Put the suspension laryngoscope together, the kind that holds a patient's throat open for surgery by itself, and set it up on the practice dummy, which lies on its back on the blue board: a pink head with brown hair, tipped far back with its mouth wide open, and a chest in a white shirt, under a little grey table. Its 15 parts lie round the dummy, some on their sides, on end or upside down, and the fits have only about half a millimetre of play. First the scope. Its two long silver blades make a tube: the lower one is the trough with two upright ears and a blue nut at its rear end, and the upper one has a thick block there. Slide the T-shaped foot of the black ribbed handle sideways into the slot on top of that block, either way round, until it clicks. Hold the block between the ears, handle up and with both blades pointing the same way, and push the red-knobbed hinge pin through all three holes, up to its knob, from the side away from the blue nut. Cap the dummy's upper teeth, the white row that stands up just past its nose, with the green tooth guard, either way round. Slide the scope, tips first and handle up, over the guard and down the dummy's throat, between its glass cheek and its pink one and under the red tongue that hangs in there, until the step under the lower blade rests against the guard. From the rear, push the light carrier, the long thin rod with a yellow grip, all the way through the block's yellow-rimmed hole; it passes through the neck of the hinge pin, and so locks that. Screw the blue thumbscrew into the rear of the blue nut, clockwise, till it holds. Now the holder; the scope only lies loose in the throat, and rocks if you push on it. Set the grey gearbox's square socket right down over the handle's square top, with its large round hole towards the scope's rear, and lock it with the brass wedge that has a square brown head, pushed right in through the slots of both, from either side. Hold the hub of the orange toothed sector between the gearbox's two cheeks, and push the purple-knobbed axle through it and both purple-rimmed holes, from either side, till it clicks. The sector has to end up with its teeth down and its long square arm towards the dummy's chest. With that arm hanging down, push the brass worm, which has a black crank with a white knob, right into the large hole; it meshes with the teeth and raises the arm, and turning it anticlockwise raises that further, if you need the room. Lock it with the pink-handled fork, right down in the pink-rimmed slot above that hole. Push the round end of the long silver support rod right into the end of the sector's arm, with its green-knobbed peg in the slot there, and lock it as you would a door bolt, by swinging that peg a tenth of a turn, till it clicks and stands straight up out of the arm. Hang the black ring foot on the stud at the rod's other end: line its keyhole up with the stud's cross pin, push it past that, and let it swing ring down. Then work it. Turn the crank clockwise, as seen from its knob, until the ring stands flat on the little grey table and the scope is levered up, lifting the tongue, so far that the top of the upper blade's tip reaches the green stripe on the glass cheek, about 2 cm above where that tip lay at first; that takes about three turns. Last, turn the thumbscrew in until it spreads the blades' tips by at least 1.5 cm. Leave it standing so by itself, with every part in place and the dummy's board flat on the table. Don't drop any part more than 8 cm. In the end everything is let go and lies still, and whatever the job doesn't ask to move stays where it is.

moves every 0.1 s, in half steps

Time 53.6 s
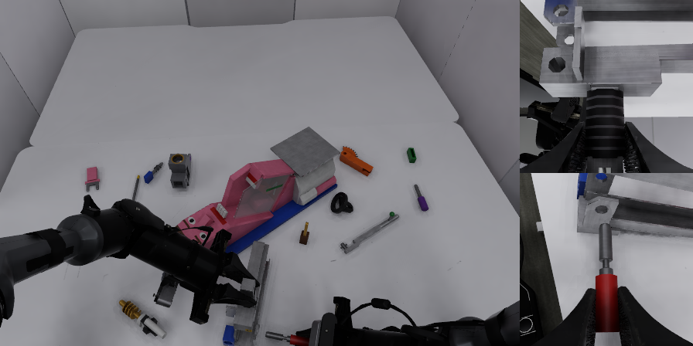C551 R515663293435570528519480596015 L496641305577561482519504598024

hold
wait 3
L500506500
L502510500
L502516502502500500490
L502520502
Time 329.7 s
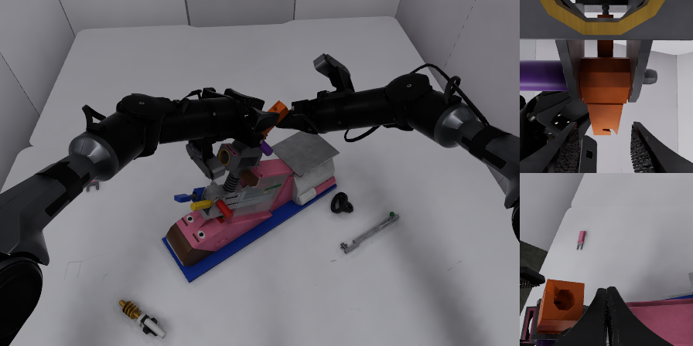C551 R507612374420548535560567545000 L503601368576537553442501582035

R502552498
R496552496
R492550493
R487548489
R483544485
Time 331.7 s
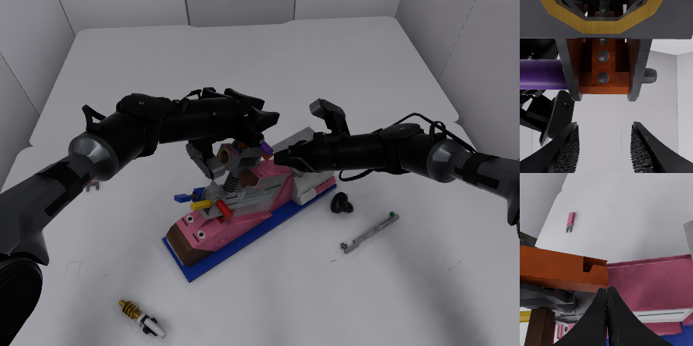C551 R507627365420549535560566544000 L503601368576537553442501582035

R506498496
R506500496
R504500496
R502500496
hold
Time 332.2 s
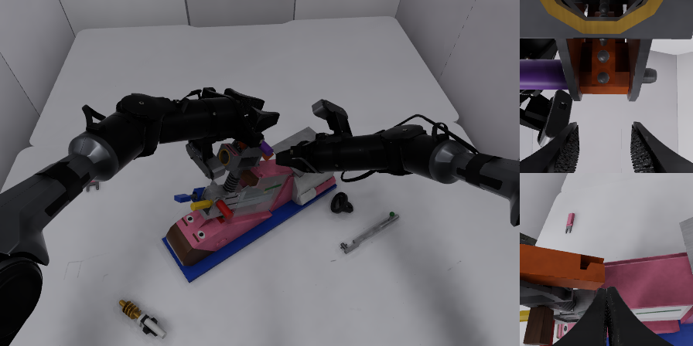C551 R507627365420549536560567544000 L503601368576537553442501582035

hold
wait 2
L477492484
L452484468500500502500
L452482470
L447488482509502515500
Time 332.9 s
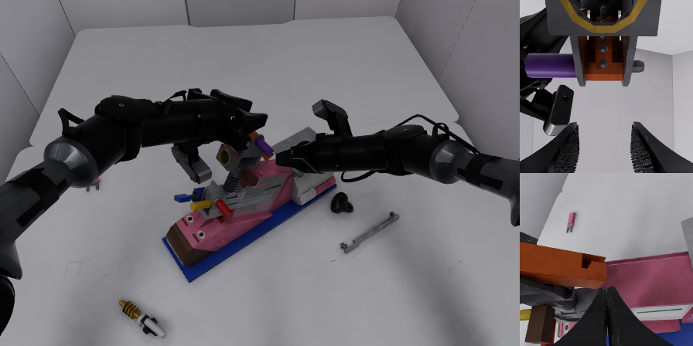C551 R507627364420548535560567544000 L497598364575537555441500581035

L445498490518502527500
L444506492523502538500
L444508498525502544500
L444506504527500544500
L443506510527500544500
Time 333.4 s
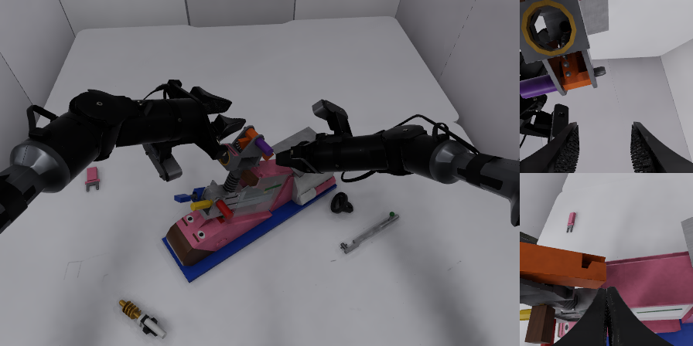C551 R507627364420548535560567544000 L489597362568545558446477581035

L441504511527500544500
L443502514527498544500
L443500514527498544540
L441498513529498544540
L441496515529500544540
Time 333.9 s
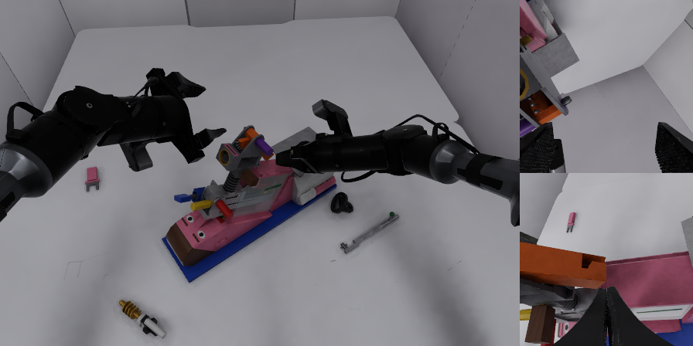C551 R507627364420548535560567544000 L478597364553551568458446573075

L441494515529498546521
L442492518527498546508
L442488518527498546500
L443486516527500544500
L445484516529500544500
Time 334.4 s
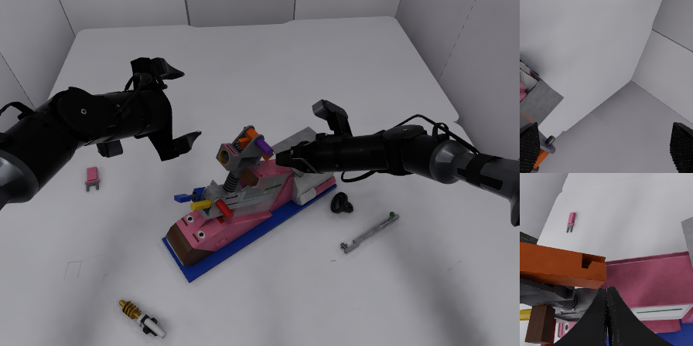C551 R507627364420548535560567544000 L468594366539551577478424562089

L447484516529500546500
L449482516529500546500
L451480516529502546500
L453478514529502546500
L455476515527504546500
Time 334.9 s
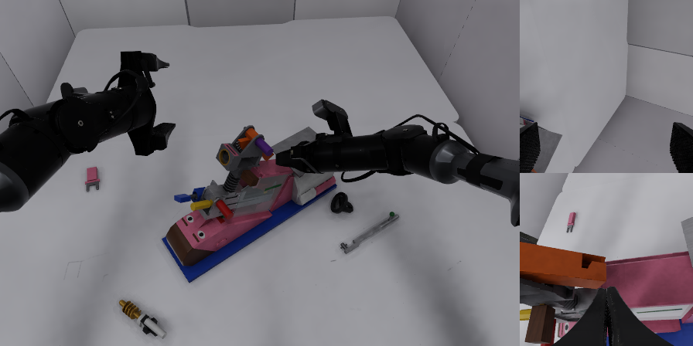C551 R507627364420548535560567544000 L460591368527546585503412547089

L457476515527504546500
L461476513527504546500
L463476513529504546500
L467476511529506546500
L471474512526508548500
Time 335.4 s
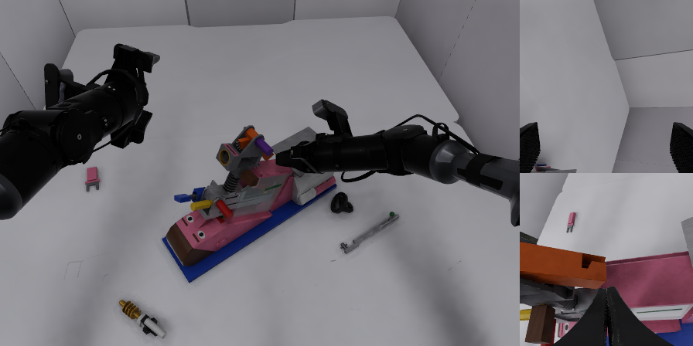C551 R507627364420548535560567544000 L454587370519537591531410531089

L477476510526508548500
L479476508527510546500
L485480507525510546500
L487482507525512546500
L494484506525514546500
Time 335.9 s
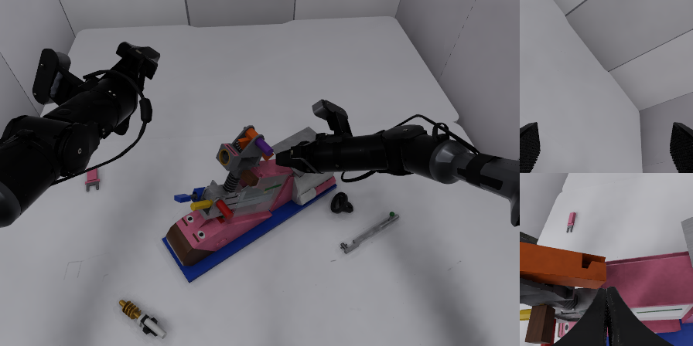C551 R507627364420548535560567544000 L452584371516528595558419514089

L498486504525514546500
L504492502523516546500
L508494501523518546500
L512500499521520546500
L516504499521522544500
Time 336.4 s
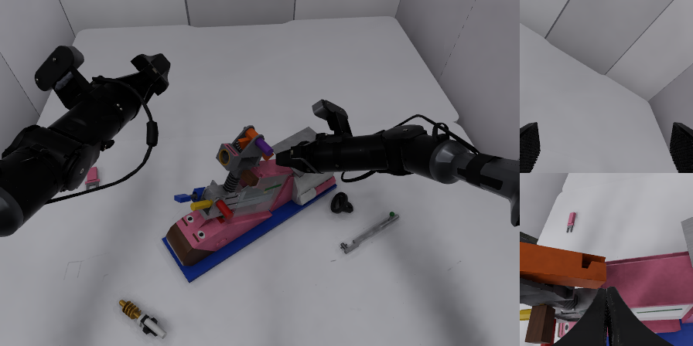C551 R507627364420548535560567544000 L454584371521520596580440495089

L520510496519524542500
L525516494517526539500
L529526492515526537500
L533534491513528537500
L537544487513530537500
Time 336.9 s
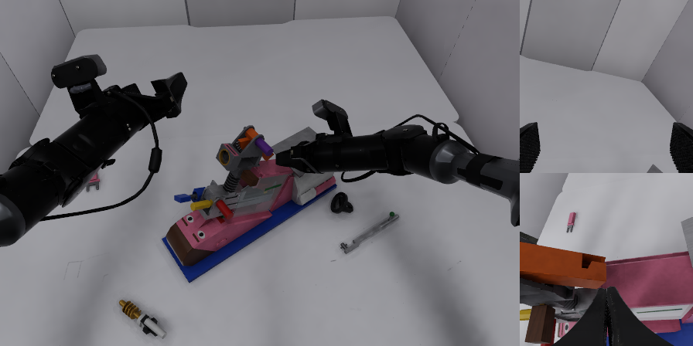C551 R507627364420548535560567544000 L460587368534516593589464473089

L537554485511532537500
L540560479509534537500
L542566477507536537500
L544572471506538533500
L545576465504538530500
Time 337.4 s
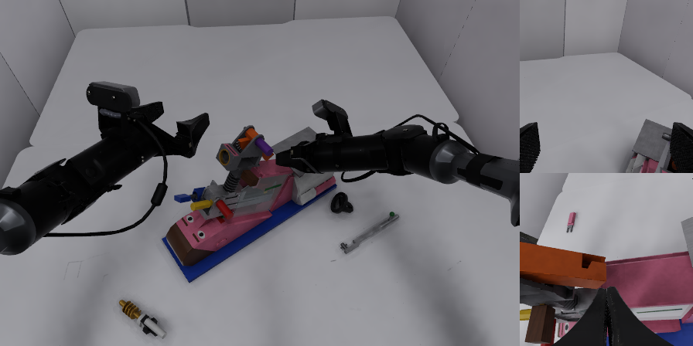C551 R507627364420548535560567544000 L469598363552520583586487450089

L530556476502528520500
L526556474501526518500
L529562468501530518500
L526558470499526516500
L529562464497528516500
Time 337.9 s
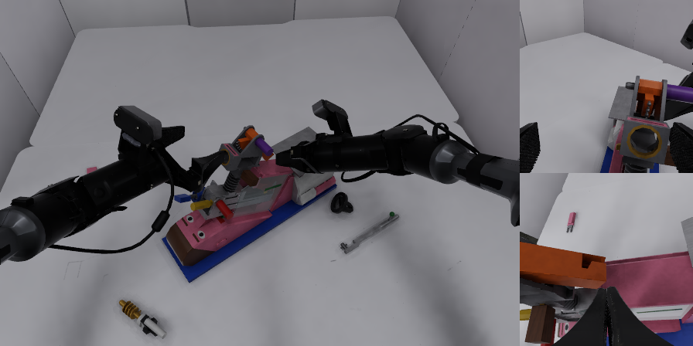C551 R507627364420548535560567544000 L476608356564526572575497434089

L527562464497528514500
L527562464497528512500
L518548473497522508500
L519540487498516506500
L520534498498510504500
